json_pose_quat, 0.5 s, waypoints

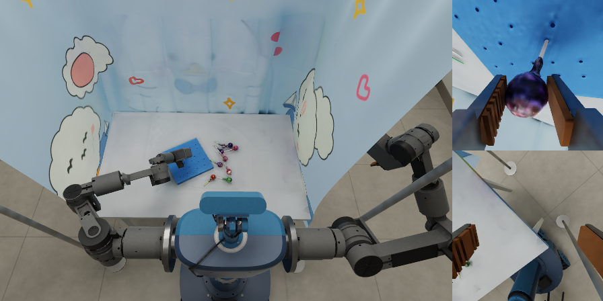R 300 -494 382, 30 1 -95, -67 -71 -22, 68. L 470 215 78, 54 -20 -82, -15 93 -32, 27. Camera -174 26 1229, 50 -2 -86, 0 -100 2
{"right": {"position": [0.300, -0.494, 0.382], "rotation": [0.063, -0.913, 0.378, -0.140], "gripper": 0.068}, "left": {"position": [0.470, 0.215, 0.078], "rotation": [0.266, -0.117, 0.947, -0.138], "gripper": 0.027}}

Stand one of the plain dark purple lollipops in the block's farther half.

{"left": {"position": [0.469, 0.215, 0.074], "rotation": [0.265, -0.115, 0.947, -0.138], "gripper": 0.011}}
